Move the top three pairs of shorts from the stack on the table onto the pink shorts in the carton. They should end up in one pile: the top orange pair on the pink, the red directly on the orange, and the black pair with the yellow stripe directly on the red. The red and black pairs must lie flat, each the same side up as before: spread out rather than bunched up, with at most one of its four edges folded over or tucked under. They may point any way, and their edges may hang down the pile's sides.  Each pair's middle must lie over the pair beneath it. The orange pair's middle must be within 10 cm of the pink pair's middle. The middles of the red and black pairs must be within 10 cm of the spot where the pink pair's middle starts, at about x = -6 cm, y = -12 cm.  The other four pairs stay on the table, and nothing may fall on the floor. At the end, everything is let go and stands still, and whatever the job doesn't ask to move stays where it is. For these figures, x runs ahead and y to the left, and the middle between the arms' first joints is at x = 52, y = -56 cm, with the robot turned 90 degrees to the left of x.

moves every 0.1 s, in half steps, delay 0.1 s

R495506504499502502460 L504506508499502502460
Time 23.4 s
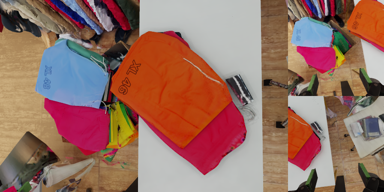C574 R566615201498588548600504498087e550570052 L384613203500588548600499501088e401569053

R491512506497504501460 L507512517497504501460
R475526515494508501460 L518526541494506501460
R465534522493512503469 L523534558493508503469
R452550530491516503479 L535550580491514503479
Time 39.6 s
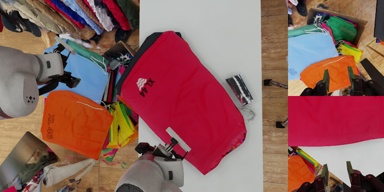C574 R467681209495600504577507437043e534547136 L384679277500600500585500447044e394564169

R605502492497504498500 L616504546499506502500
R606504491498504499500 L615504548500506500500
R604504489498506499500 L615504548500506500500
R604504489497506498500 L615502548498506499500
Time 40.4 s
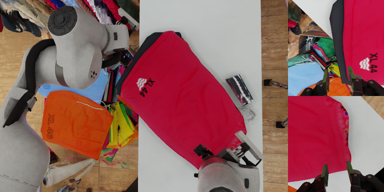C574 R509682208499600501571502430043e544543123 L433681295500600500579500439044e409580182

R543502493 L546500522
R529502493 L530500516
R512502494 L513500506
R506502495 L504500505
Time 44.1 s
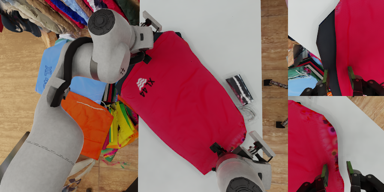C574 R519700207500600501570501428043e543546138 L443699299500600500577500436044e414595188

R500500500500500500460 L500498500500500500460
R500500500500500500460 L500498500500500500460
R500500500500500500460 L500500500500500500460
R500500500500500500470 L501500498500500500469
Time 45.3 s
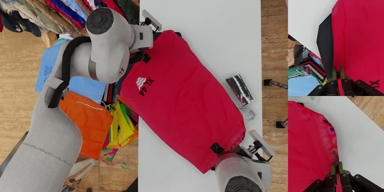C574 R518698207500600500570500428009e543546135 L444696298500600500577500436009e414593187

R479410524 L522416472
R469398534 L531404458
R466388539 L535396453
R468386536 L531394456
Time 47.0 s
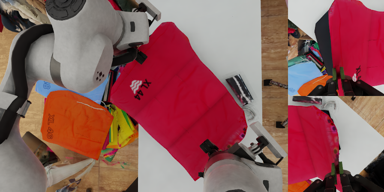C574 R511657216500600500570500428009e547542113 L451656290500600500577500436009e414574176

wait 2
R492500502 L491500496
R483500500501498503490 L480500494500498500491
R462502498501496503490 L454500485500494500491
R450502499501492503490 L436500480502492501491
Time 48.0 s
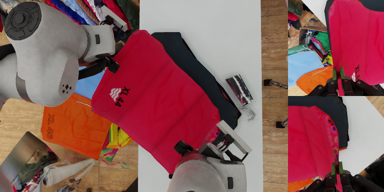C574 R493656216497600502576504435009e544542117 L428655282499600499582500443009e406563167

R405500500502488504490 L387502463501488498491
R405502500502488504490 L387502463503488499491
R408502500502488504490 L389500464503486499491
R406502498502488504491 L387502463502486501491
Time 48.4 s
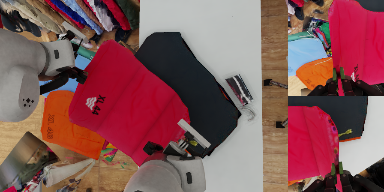C574 R473656215493600504582508443009e540544124 L403655274500600499587500451009e399556159

R406502498501488503491 L386502465500488500491
R407502501502488501491 L386502468501488498491
R406502503503488502491 L386500468503488499491
R406500498503488502491 L386500465502488501491
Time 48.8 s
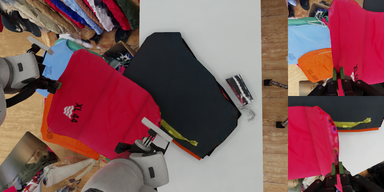C574 R454657215490599504586511451009e535546132 L378655267500600499592500460009e394553154

R408502500502488504491 L389500464502488501491
R407502501501488503491 L386500468500486500491
R407504501502486504491 L385502467501484498491
R405504500503484502491 L385504467501484498491
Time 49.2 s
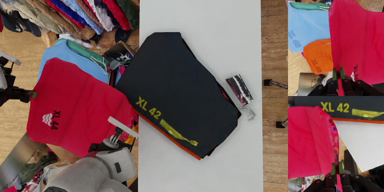C574 R434657215486599505590514460009e528550140 L353655259500600499595500470009e389552151

R406512498505482503491 L386514468502482501491
R405522497504480505491 L387522470502480501491
R407540497502486504491 L392540477502486501491
R409552495500494500491 L394548478503494499491
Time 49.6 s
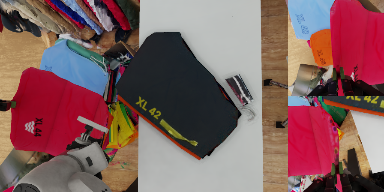C574 R415660215482598505594519472009e519557149 L329659250500600499598500482009e383553151

R410568494500498500491 L403566482
R415576497500498500491 L408576482502498501491
R427588500502496501491 L418588485502496501491
R431596501 L424596487
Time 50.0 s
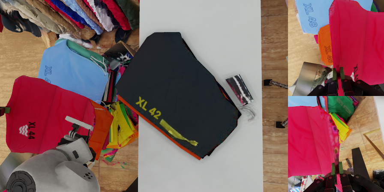C574 R397674213481598504595520475009e507570156 L309673245500600500599500485009e375559158

R436602497 L431600487500498500491
R436604497503498499491 L435604489500496500491
R438602498503496502491 L437602493
R440602500 L435600492502496501491
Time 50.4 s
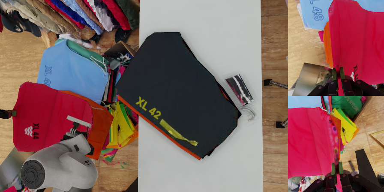C574 R384696212480598504595520477009e495587161 L295695241501600499599499487009e366570166

R454594500502498501491 L450592495
R464588499 L465588498
R486584500 L481586504
R498588499 L484586506
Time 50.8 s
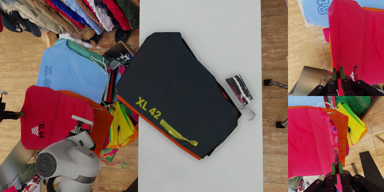C574 R376716211479598504595521478009e487605161 L286714239501600499599499488009e357583172

R512584496 L479582510
R522576493 L469574513
R527568492 L465568515
R528566490 L470570516
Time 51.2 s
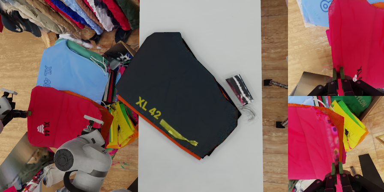C574 R379733210479598504595521478009e486614162 L281731240500600499599500489009e352597175

R524566490 L475568515
R520562492 L479564512
R515552493 L484554509
R512546494 L485548507
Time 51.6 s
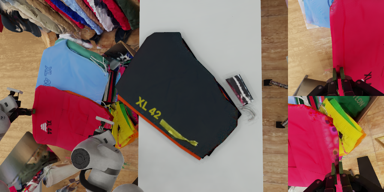C574 R385746209479598504595521478009e486618163 L276744242500600500599500489009e347611176

R509534494 L488536506
R505528496 L489528505
R501514498 L495514504
R498506499 L496504502
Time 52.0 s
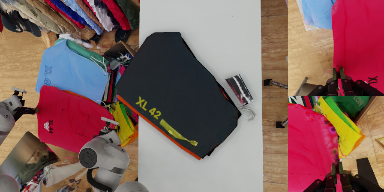C574 R387752208479598504595522478009e486622163 L274751243501600500599499488009e346619176

hold
hold
hold
hold
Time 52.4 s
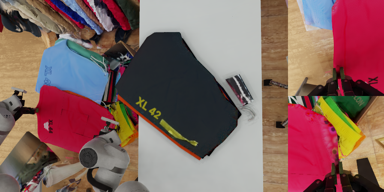C574 R387752208479598504595522478009e486622163 L274751243500600500599499488009e346620176

hold
hold
hold
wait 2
R500500500500498500535 L500500500502500501535
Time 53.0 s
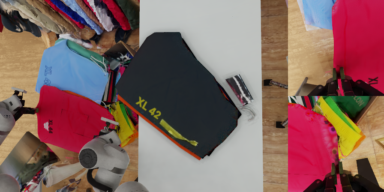C574 R387753208479598505595522478009e485623163 L274751243500600500599500488009e346620176

R500500500500498500535 L500498500502500501535
R500490500500498500533 L500488500500500500534
R501480498500500500524 L502478501498500499525
R501452498500500500515 L503452499500500500515
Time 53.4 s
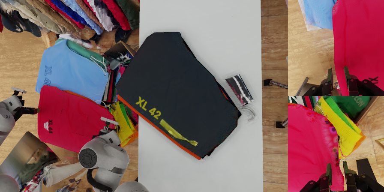C574 R386752208479598505595522479032e486621163 L273750243500600500599500488033e346618176

R505432496498500499506 L502434497500498500506
R511402498498502499500 L508404498500502500500
R515388496497506498500 L514390500498506499500
R519380494498508496500 L520380502498506499500
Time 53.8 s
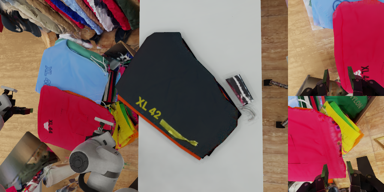C574 R387736209479598506595521477043e487609162 L274734244500600500599500487044e348606175

R520380492496510495500 L522380500499506502500
R521382495495510497500 L522382500499508502500
R522380496497508498500 L526384501500508500500
R531384497497508498500 L536386508498506499500
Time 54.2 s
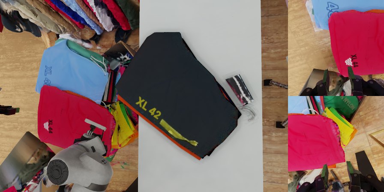C574 R390710209482598505593519470043e493589159 L278708245500600500598500482044e354587171

R541390494498508496500 L545390512498506499500
R558408497497508498500 L570408522500506500500
R570420500497508498500 L582420525500506500500
R585448500495510497500 L602448529499508502500
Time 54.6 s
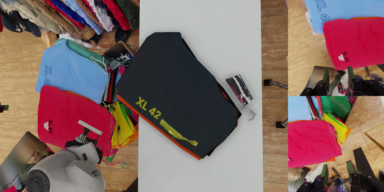C574 R399687210485599506592516463043e502573154 L289686249500600500597500476044e362574167

R589464501496512495500 L610466535499510502500
R592488498498514496500 L615490538500510500500
R595498500498512496500 L612500538500508500500
R594504502497510498500 L612504538500508500500
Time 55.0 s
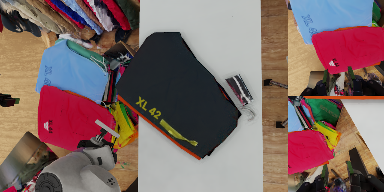C574 R417681211489599505588512454043e512562150 L313680257500600500595500469044e372566165

R594502504498508499500 L616502539502506501500
R593502503498508499500 L615502538502506501500
R593502499498508499500 L610502537500506500500
R591502502498506499500 L611504540500504500500
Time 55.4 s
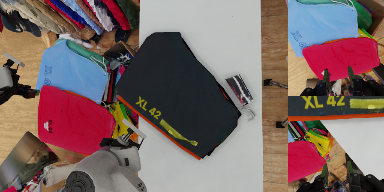C574 R437682213491600504584509447043e520555146 L337680266500600500593500463044e380564166

R593502503498506499500 L611504540500504500500
R594504502498508499500 L613504541500506500500
R593502503498508499500 L611504543500506500500
R591502502498508499500 L610504542500506500500
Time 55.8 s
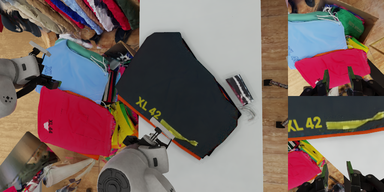C574 R456682215494600504581507442043e528551142 L362681275500600500591500458044e387565169

R591502502498508499500 L611504540500506500500
R593502503498508499500 L611504540500506500500
R594504502498508499500 L613504541500506500500
R591502502498506499500 L613504544500504500500
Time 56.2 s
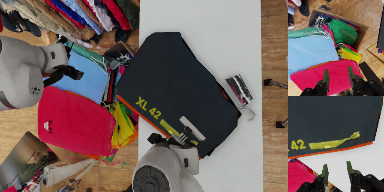C574 R476683216496600503577505436043e534548138 L386681283500600501588500453044e394568173

R591504502498506499500 L611504543497504501500
R591502502498508499500 L611504543497506501500
R593502503499508497500 L613504544500506500500
R588502503499508497500 L610504542500506500500
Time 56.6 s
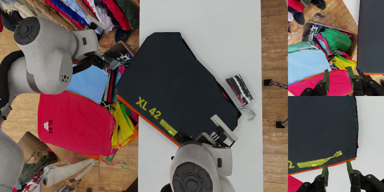C574 R495683218497600502573503431043e539546135 L411682292500600500586500449044e401575179

R587504504499506497500 L606504539500506500500
R574504502498504499500 L587502536
R560502500498504499500 L572502530500502500500
R534500497 L544502518
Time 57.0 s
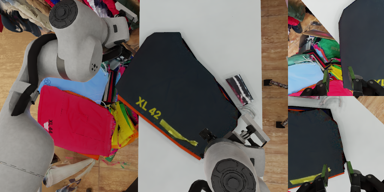C574 R512684219499600501569501428043e543545133 L432683299500600501584500446044e409585185

R522500496 L530500513497502501500
R509500497 L511500505
R505500496 L505500503
R501500496
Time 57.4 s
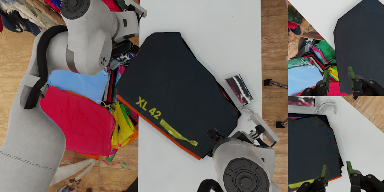C574 R516684219499600500568501427043e544545132 L437683302500600499583500445044e411591187

R501500496
R501500496
hold
hold
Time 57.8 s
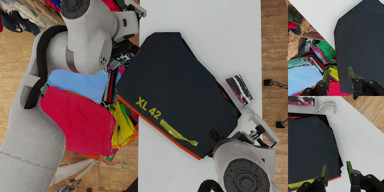C574 R516684219499600500569501427043e544545132 L437683302500600499583500445044e411591187

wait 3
R501508498 L500508500
R501514498 L500516500
R503536499500496500500 L500536500
R502552501 L500550500503502499500
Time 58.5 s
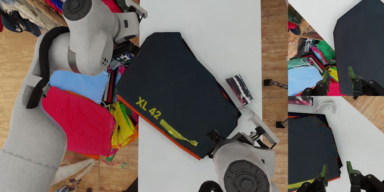C574 R516686218499600500569501428043e544545133 L437685301500600499583500445044e412592187

R502564501500496500500 L499558502
R500560500500494500500 L499558502500502500500
R500544500 L499542502
R501534503 L499530504
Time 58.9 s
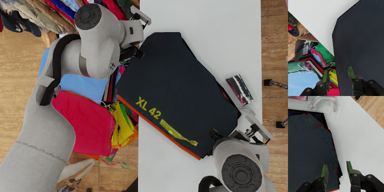C574 R517697218500600500572500430043e541548142 L437697301500600500582500443044e412595189

R501522503 L499516502
R499518502 L499514502
R498510503 L499510502
R498504503
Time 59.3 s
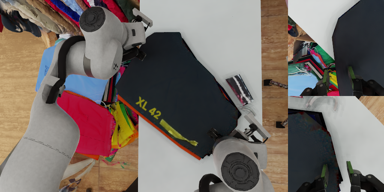C574 R517702218500600500572500431043e540549145 L437701301500600500582499443044e412598190

hold
hold
hold
hold
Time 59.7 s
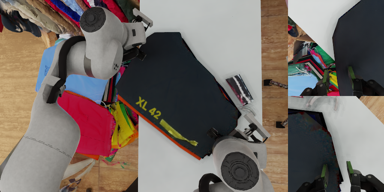C574 R517702218500600500572501431043e539550146 L437701302500600500582500443044e412599190

hold
hold
hold
hold
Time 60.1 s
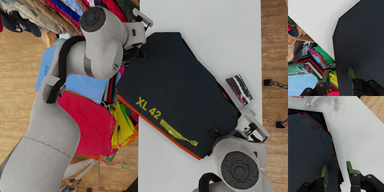C574 R517702218500600500572501431043e539550146 L437701302500600500582500443044e412599190

hold
hold
hold
hold
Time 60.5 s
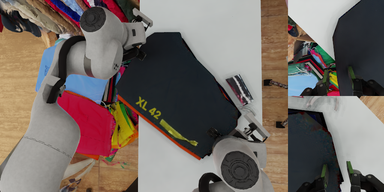C574 R517702218500600500572500431043e539550146 L437701302500600500582500443044e412599190

hold
hold
hold
R500500500500500500460 L500500500500500500460
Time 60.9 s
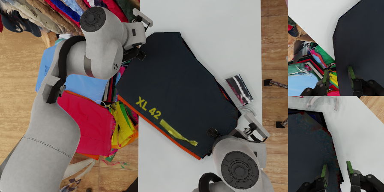C574 R517702218500600500572500431043e539550146 L437701302500600500582500443044e412599190

R500498500500500500460 L500500500500500500460
R500498500500500500460 L500498500500500500460
R501500498500500500470 L500500500500500500469
R501500498500500500479 L500500500500500500479
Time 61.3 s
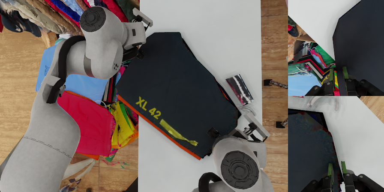C574 R516702219499600500572501431016e539550146 L437701301500600500582500443016e412598190

R502500497500500500488 L499498502502500501488
R503500495498500499490 L496498502502500501491
R503500495498500499490 L496498502502500501491
R501490498498500499490 L499488502502500501491
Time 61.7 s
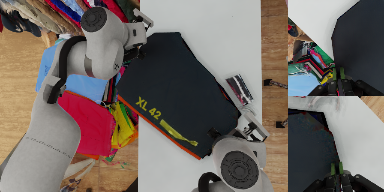C574 R516702219499600501572501430010e539550146 L437701301500600499582500443009e412598190

R500480500 L500478500
R494454505 L505454493
R489436512 L509438487
R477410523 L523414474
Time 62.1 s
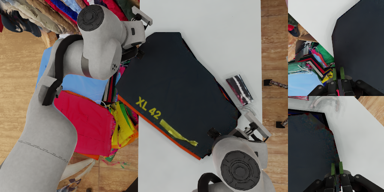C574 R516696219500600500572500430010e541548142 L438695301499600501582501443009e412594188

R467398533 L534402465
R462390537 L540394457
R466388535 L537392457
R480400522 L522406472
